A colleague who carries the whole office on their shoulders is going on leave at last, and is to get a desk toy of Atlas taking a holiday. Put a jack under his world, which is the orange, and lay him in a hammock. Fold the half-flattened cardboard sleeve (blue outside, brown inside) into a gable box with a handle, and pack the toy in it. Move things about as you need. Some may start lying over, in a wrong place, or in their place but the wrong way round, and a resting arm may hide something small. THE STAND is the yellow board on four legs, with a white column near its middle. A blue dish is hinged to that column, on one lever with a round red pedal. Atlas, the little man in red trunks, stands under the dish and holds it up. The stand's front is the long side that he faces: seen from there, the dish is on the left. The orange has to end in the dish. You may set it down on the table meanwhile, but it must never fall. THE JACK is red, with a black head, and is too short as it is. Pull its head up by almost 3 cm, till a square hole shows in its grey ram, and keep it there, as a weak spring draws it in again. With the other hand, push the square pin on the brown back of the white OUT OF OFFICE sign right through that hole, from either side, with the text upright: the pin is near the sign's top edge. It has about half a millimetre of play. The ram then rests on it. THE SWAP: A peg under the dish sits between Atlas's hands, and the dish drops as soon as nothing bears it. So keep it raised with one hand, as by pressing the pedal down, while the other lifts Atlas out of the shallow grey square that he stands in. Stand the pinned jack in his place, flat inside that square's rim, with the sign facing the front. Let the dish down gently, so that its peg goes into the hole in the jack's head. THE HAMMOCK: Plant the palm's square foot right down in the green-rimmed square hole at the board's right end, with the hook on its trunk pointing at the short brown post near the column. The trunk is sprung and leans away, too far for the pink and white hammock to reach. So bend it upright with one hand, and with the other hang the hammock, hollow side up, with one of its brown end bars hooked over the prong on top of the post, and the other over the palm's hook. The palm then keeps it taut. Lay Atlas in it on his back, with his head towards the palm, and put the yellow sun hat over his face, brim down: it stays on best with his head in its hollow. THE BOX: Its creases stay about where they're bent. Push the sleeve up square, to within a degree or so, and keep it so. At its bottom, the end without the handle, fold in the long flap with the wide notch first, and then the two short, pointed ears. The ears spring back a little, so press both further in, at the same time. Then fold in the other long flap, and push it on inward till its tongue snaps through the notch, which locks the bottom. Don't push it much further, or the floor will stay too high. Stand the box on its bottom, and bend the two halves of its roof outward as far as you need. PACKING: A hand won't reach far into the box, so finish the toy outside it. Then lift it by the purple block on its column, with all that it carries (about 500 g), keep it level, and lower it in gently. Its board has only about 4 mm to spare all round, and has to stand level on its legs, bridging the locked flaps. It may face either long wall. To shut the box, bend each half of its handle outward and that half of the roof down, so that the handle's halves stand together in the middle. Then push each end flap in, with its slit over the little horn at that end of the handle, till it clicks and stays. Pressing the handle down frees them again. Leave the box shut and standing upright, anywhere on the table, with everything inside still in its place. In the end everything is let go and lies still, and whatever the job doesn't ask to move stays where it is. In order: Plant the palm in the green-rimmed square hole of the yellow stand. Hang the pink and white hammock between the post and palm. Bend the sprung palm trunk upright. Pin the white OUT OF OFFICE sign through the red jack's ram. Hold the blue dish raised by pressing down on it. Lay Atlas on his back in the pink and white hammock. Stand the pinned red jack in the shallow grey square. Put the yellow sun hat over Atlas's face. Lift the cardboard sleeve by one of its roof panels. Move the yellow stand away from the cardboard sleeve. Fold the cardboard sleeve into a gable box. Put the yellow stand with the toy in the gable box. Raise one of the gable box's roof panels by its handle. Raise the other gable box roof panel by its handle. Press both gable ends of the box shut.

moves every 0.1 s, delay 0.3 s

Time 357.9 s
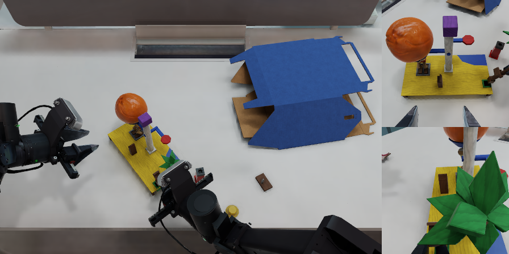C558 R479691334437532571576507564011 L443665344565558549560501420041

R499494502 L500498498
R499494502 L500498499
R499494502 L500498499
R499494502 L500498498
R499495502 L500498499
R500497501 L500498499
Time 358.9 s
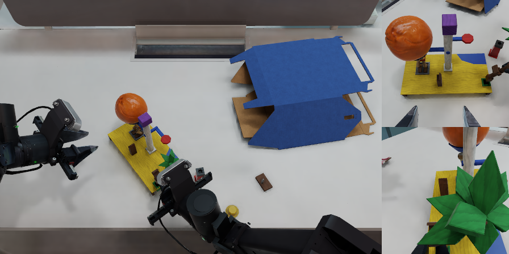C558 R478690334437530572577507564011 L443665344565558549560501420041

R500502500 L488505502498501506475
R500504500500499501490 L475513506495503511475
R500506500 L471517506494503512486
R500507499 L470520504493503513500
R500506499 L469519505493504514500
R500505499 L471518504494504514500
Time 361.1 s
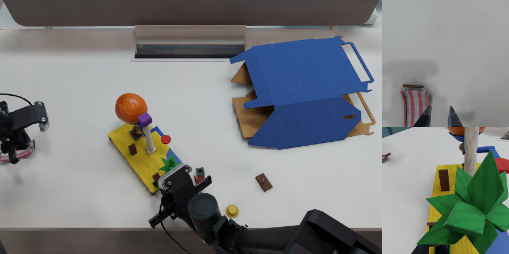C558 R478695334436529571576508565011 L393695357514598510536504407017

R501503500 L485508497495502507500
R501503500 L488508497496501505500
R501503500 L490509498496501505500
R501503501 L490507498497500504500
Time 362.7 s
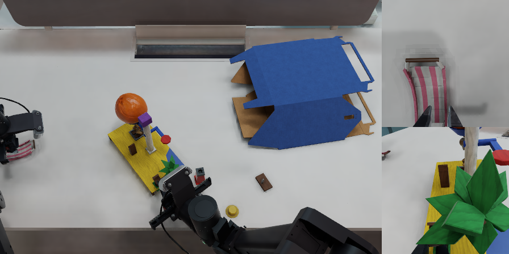C558 R478697334436529571576508565010 L381706360499600501530501405017

L497499495
L497499495
L498499496
L498499496
L498499496
L498499496
R500501501500500500517 L497501495
R500501501500500500517 L496503494498499502500
R499500500500499501512 L495504495498499502500
R498498499 L495503496498499502500
R503496492 L495504496
R508493486 L495506496498498502500
R509489483 L495506495498498502500
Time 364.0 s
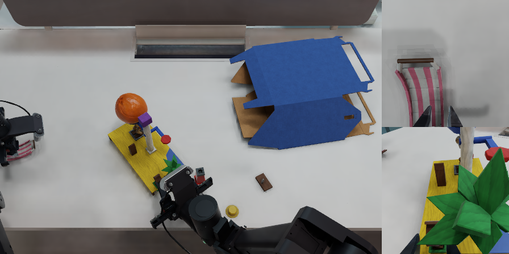C558 R479698335437529572577508564026 L380707359498600499530500405017

R508485483501498502500 L495506495
R506477481502500505482 L496503496
R504469479502501508482 L496500498
R502466479502501510492 L497499498
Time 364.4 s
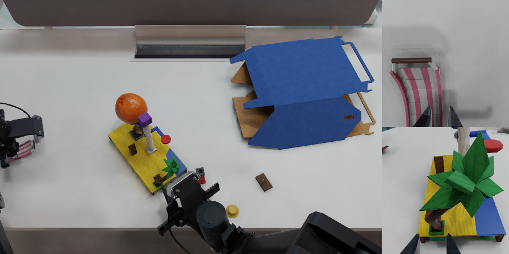C558 R484696329437530571576508564026 L380710358497600498531499405017

R502472487503502514500 L497499498
R502479493503504518500 L497499498
R501495503503504520500 L498499498
R499507509504504519500 L498499497
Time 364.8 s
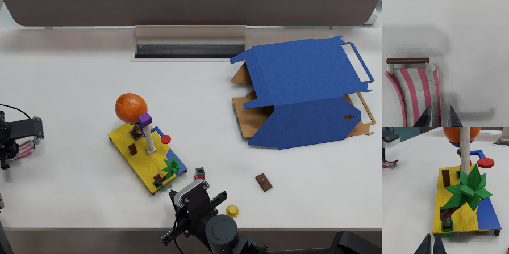C558 R486688323436523574577513563007 L379710358497600498531499405017

R499507508503502514500 L497499497
R497500508503501509500 L498499497
R494498508502499506500 L498498498
R494504507501499503500 L497498498
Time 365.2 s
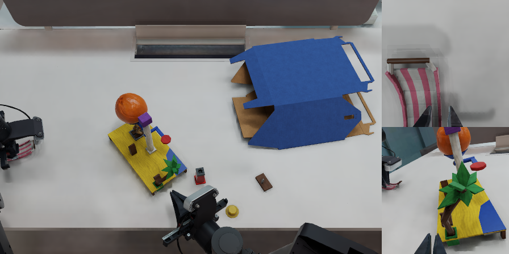C558 R487690324438509578577526558007 L379711358497600498531499405017

R494504505501498503500 L498498498
R494502503501498503500 L498499497
R494501503501498502500 L498499497
R494501503501498502500 L498499497
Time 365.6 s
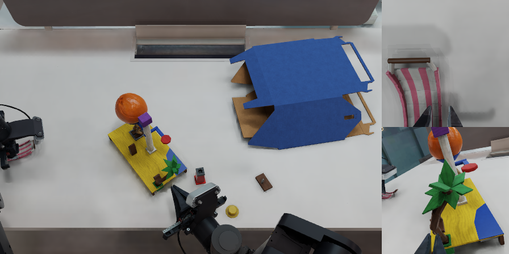C558 R487692328440504580577529557007 L379710358497600498531499405017

R494502503501497502500 L498499497
R494501501501497502500 L498499497
R495499500 L498499497
R496497498 L498499497
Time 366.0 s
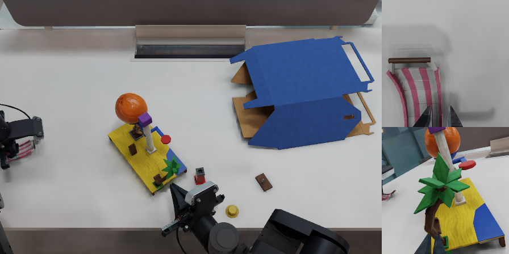C558 R486694330440503580577530557007 L379710358497600498531499405017

R496497498 L499499498
R496497498
R496497498
R496497498
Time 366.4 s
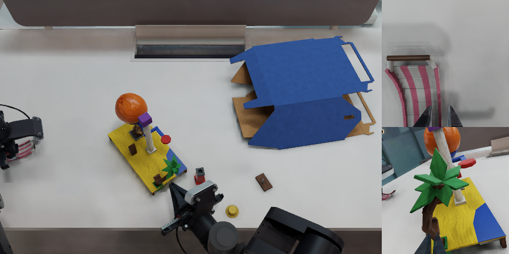C558 R485695331440502580577530557007 L379710358496600498532499405017

R496497498
R496497498
R497498498
R498498499
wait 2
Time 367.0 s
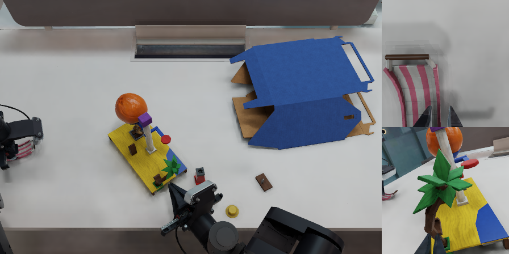C558 R485694330439502579576530558007 L379710357496600497532499405017

hold
L500502501
L500505501
L501510502
L501514504502500499500
L501513504
L502510504
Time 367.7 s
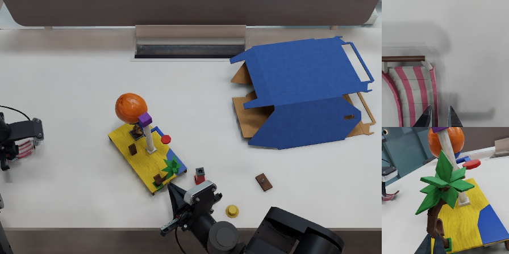C558 R484694330438502579575530559007 L379711357496600497532498405017

L501505504
L502504503
L502503502501500499483
L502503502501500499483
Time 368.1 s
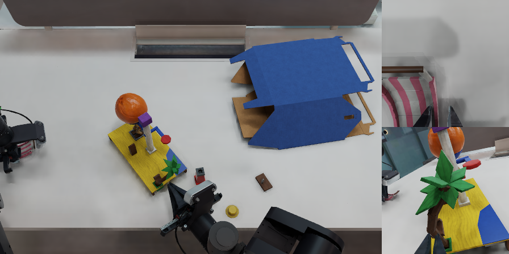C558 R484694330438502579575530559007 L379715357496600498532499405017

L502503501
L503503501
L503503501
L503503500
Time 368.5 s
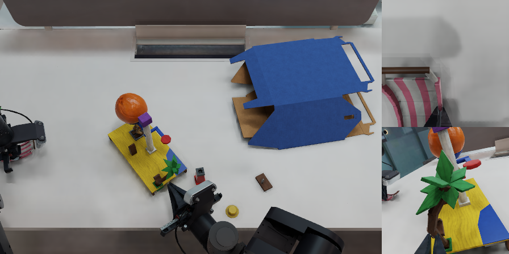C558 R484694330438501578575530559007 L378715358496600499532500405003

L503488500
L503473500
L503477501
L503490500
L502499500
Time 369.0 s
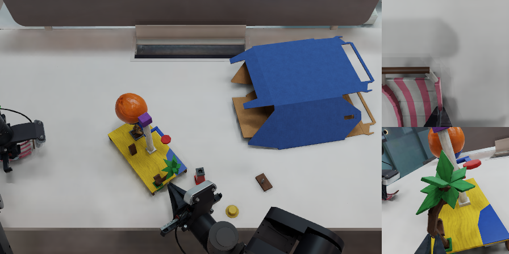C558 R484694330438501578575530559007 L378713358496600498532500405003

L502500501
L502501501
L502501502
L502500502
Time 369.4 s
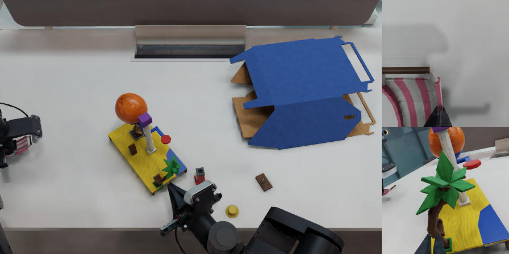C558 R484694330438501578575530559007 L379708357496600498532500405003

L502500502
L502500502
L502501502
L502501502
L501500502
L501500502
L515499497501508499498
L529498492502515499498
L525497496503513500498
L526495499504515500498
L529497494504517500498
L523497495503513500498
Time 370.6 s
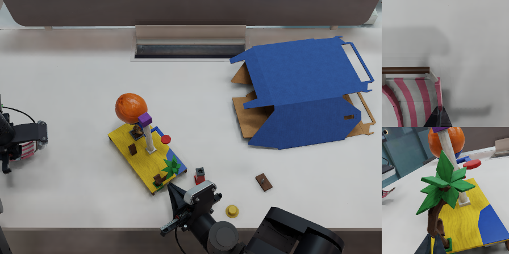C558 R484694330438502578575530559007 L387707354497600499521499402003

L525496497503514500498
L529497493503517500498
L522498494502514500498
R497500504 L525497496503515500498
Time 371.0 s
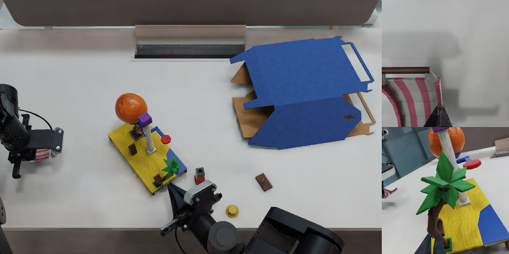C558 R484694330438502578575530559007 L396707352497600502505502400003

R493500509 L529497493504516500498
R495502507 L523497495503513500498
R497505506 L525497496503514500498
R496504506 L529498492503517500498
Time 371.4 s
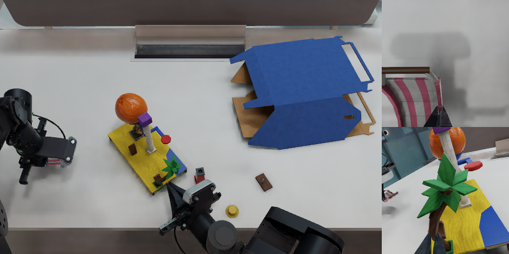C558 R483693331438501578575531559007 L404706348497600504488504401003

R497503505 L524498494502514500498
R497503505 L525497496503514500498
R497503506 L528498492503516500498
R497503505 L524498494502514500498
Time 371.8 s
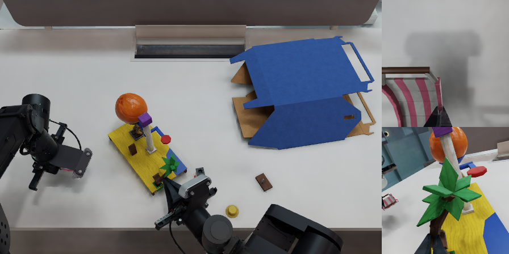C558 R481692334438500578575531559007 L417704345499600508468507406003

R497504505 L525497495502514500498
R496504506 L529497492503516500498
R497504505 L525498493502514500498
R497504505 L525498494502514500498
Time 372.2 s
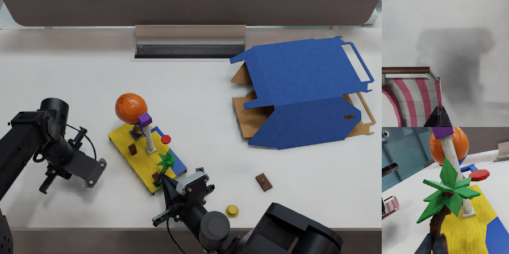C558 R480692335438500579575531559007 L425703342500600510453509412003

R496504506 L529498492503516500498
R497505505 L525498493502514500498
R498505505 L523498495502513500498
R497505505 L522498494502512500498
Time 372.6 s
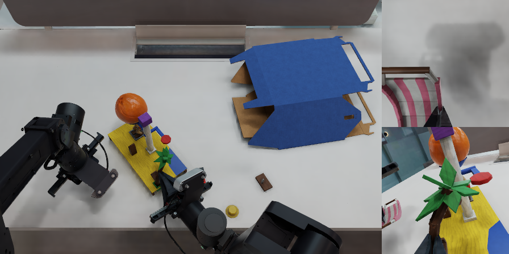C558 R479692337438500579575531559007 L434702338502599512439510421003

R497505505 L524498493502513500498
R499505504 L515499497502509500498
R500505502 L511500502501505500498
R501505501 L511500506501503500498
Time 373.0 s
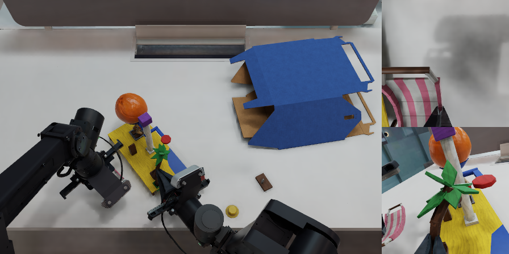C558 R477692339438500578575531559007 L444701335504599513427512433003

R501505501 L512500507
R501505501 L510502505500502500498
R501505502 L508502504
R501505501 L508502504
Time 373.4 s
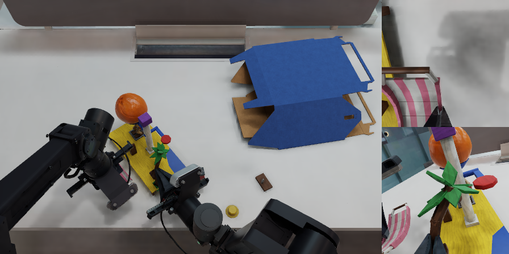C558 R477692339438500578575531559007 L449700336505599515422513438003

R501505501 L508502504500501500498
R501505501 L507502504
R501505501 L505502503500501501498
R501505501 L502502502
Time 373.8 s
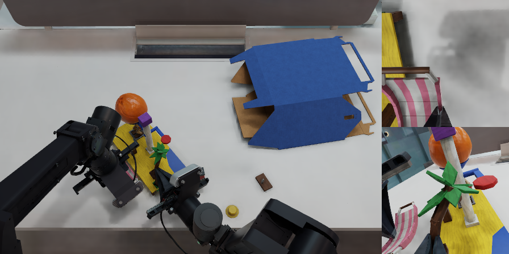C558 R477692339438500578575531559007 L452700337506599515422514439003

R501505501 L501503501
R501504500 L500503501
R500504500 L500502501
R500503500 L500502501
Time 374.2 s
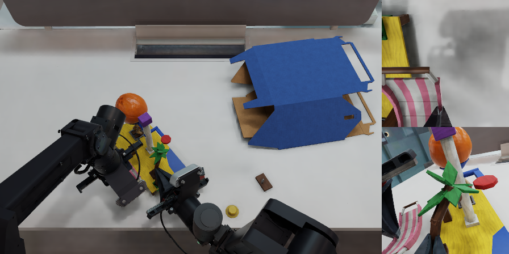C558 R477692339438500578574531559007 L453700338505599515421514440003

R501503500 L500502502
R501503500 L500502501
R501503500 L500503501
R500503500 L500503501
R500503500 L500503501
R501503500 L500503501
R501503500 L500502501
R501502500 L501502501
R501502500
R501502500
R501502500
R501502501
R501502501
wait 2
L506499507
L512499512
L509500508
L508500505
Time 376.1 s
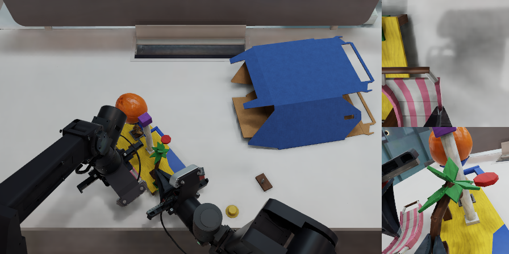C558 R476692339437501578574531559007 L454700339505599515421513440003

L508500506
L509499507
L505500503
L504500502
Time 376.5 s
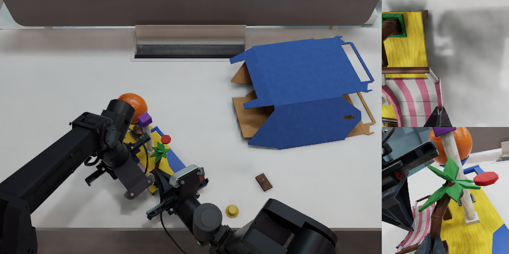C558 R476693339437501578574531559007 L458700343505599516421514440003

L504500503
L505499504
L505500504
L505500503
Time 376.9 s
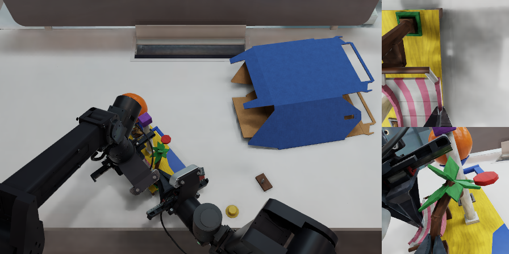C558 R476693339437501578574531559007 L460700345505599515421513440003

L504500502
hold
hold
hold
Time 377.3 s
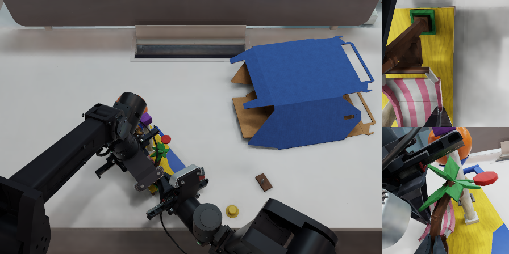C558 R477693339438501578575531559007 L462700347505599515421513440003

hold
hold
hold
hold
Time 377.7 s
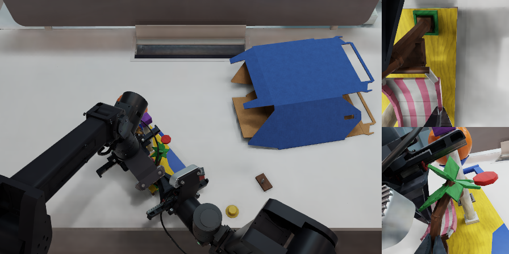C558 R477693339438501578575531559007 L462700347505599515421513440003

L499503501502500503498
L499505501505500507498
L500504501504500505498
hold
L499498503501499501498
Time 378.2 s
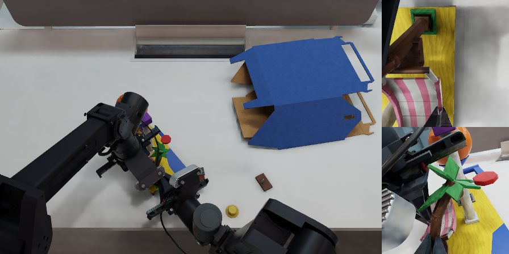C558 R477693339438501578575531559007 L462701347502599516421511440003

L498498503
L498499502
hold
L499502500496500499498
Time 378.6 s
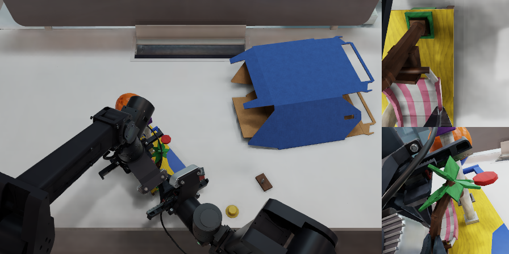C558 R477693339438501578575531559007 L462702347498598518420510441003

L499504499493500498498
L500505497491500498498
L500505496491500500498
R503500495 L500503496495501500498
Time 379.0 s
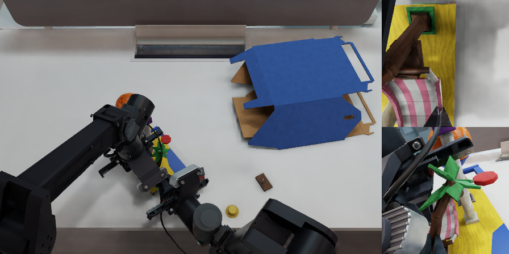C558 R477693339438501578575531559007 L462702348499599516420509440003

R507500491 L500502497
R506498493 L500501498
R504493494
R503487492502499503500
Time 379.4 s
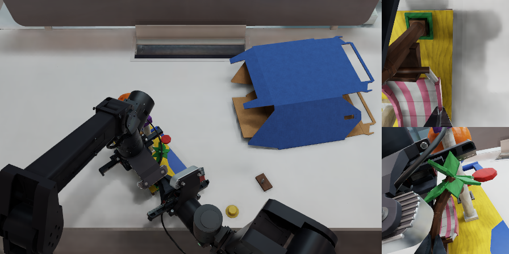C558 R478694338438503578575530559007 L462703347499600508421504439003

R503486491503499504500
R500485494503499504500
R500486495503499504500
R501486493503499504500
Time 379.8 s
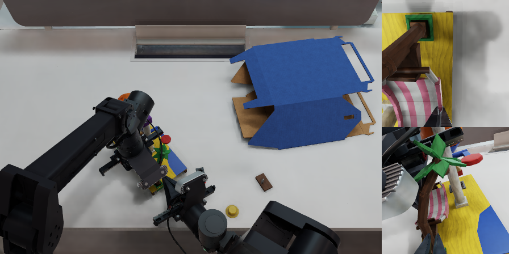C558 R481697336439506579577529557007 L463703347500600508421505439003

R502487492503498504500
R501486492503498504500
R499485495503498504500
R497486497503499504500
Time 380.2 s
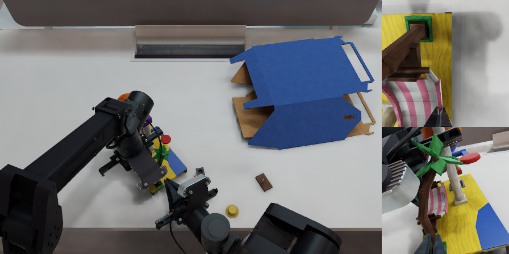C558 R482697334439506579577529557007 L463703347500600508420505440003

R497486498503499504500
R497487498503499504500
R497487498503498504500
R497487498503498504500
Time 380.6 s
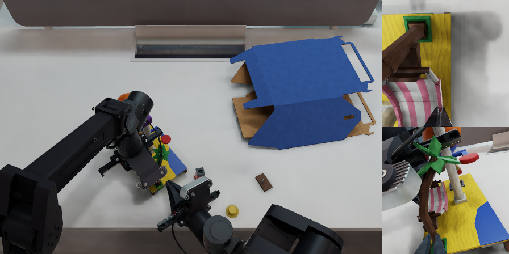C558 R483696333439506579577529557007 L462703347500600508420505440003

R497488498503498504500
R497488498502498504500
R497488498502498504500
R497489498502498503500
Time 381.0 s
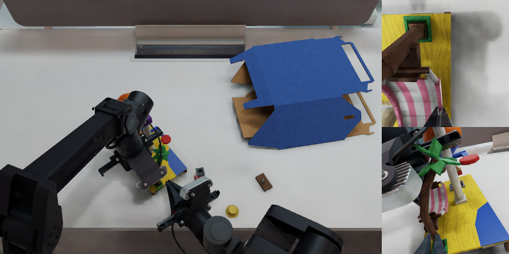C558 R483696333439505579577530557007 L462703347500600507420505440003

R497489498502498503500
R497489498502498503500
R497489498503498503500
R497489498503498503500
R497489498503498503500
R497489498502498503500
R497489498502498503500
R497489498502498503500
R507481500497498498500 L500500500500500500514
R517473502491497493500 L500500500500500500508
R522480503488497491500
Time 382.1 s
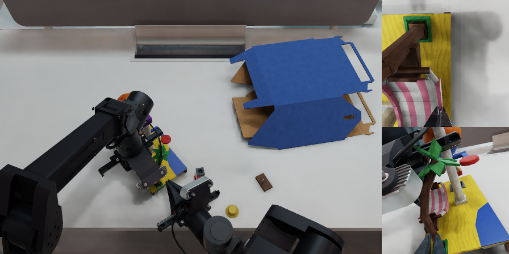C558 R483696333439505579577530557007 L462703347500600507420505440003

R524500502485497488500
R524510500483497486500 L501490500
R523506499484496487500 L501481499
R523502501485496488536 L501484499
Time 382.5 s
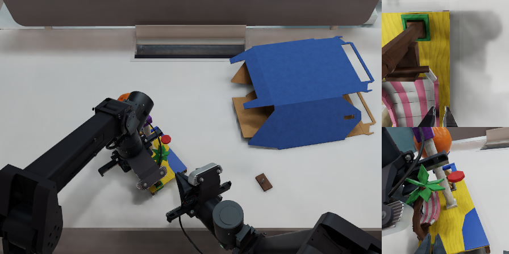C558 R491689335440520578580528553007 L462703347499600508420504440010

R523501501485496488536 L500492498
R522501500486496489522 L488494490
R520500500487496490500 L477493481
R514499499490496492500 L476492482
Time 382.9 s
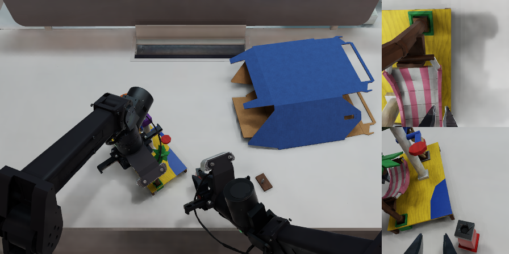C558 R502693336446548569584524548030 L462700347499600507420504440010

R514498500491496493500 L477492484
R516498501490496492500 L475494482
R513496501492496494500 L478494483500500499500
R516498501490496493500 L493488489498497493540
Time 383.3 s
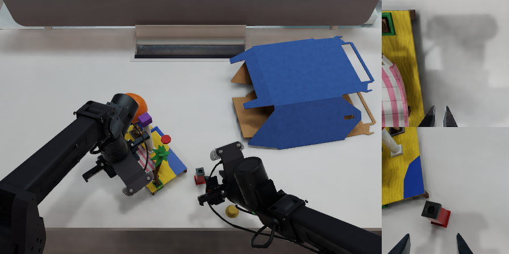C558 R511695337454567559587520546042 L454699340498600507421503439010

R520502501487496491500 L506483493496494487540
R522503501486496489500 L512479492494492482538
R523504500485496489500 L511478492493491482519
R524504501485496489500 L512478491492491482507
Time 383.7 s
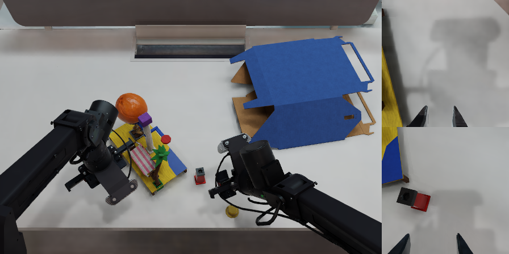C558 R518695338462579547588516545042 L448697335502600505422505437033

R524503500485496489500 L512478491492491482500
R524504500485496489500 L512478491493491481500
R526504501486496489500 L512477491493491481500
R526505500486497488500 L513476492493491481500
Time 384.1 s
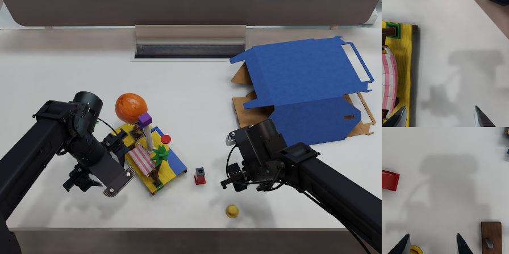C558 R528698340475592530589510544042 L451690333522597500432515428061

R526504500485497488500 L513476492493491481500
R521510500487497490500 L513476492492490481500
R517517499490497493500 L513475492492490481500
R507511499495498497500 L513474492493490481500
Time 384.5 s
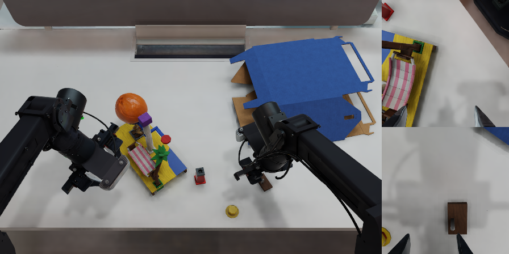C558 R539700341491599510590504544042 L454683331543590496445522420061

L513474492493491481500
R497496503 L513475492492491481500
R497496502 L512475492492491481500
R496496502 L512474492492490480500
